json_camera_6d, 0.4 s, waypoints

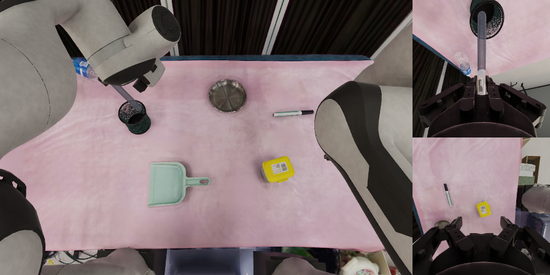R 271 0 581, -1 36 93, -6 93 -36, 85. L -282 -181 734, -64 10 76, -40 80 -44, 19. Camera 850, -1 -36 -93
{"right": {"position": [0.271, 0.000, 0.581], "rotation": [0.998, 0.057, -0.012, -0.057, 0.931, -0.360], "gripper": 0.085}, "left": {"position": [-0.282, -0.181, 0.734], "rotation": [0.657, 0.586, 0.474, -0.402, 0.805, -0.437], "gripper": 0.019}}

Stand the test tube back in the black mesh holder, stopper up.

{"right": {"position": [0.271, 0.000, 0.581], "rotation": [0.998, 0.057, -0.012, -0.057, 0.931, -0.360], "gripper": 0.085}, "left": {"position": [-0.286, -0.175, 0.726], "rotation": [0.653, 0.577, 0.491, -0.385, 0.811, -0.440], "gripper": 0.000}}
